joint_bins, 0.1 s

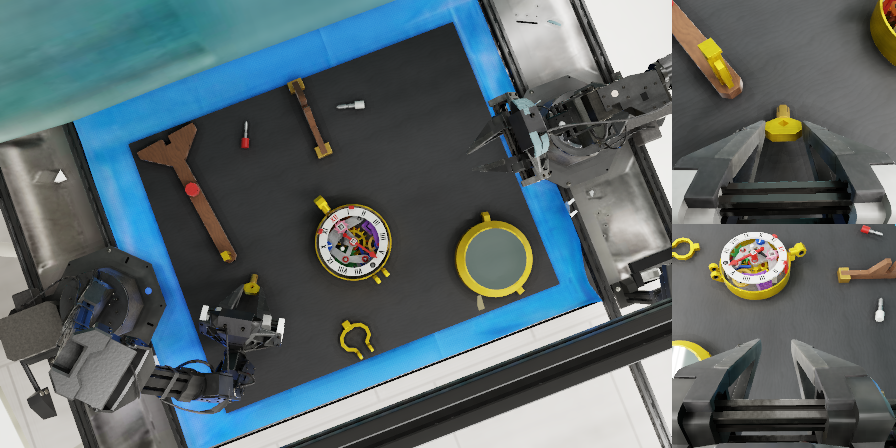R joints 5 -66 69 -6 32 7, -2 -248 202, -1 82 -58, 100 1 0, 22. L joints -52 19 46 56 68 -153, -72 207 37, 72 -40 -57, -50 -87 -2, 29. Camera -108 43 1361, 7 -2 -100, -35 -94 0

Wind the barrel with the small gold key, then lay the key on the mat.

130 129 126 128 130 130 101 128 128 128 128 128 128 0
